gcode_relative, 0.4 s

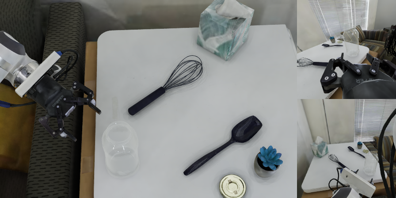R 480 197 76, 27 -94 -21, -95 -23 -20, 88. Camera 272 -341 1002, 34 46 -82, 81 -59 0

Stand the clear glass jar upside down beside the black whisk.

G91 G1 X6.3 Y-42.3 Z-17.2 A-9.1 B3.0 C8.7 S87.8
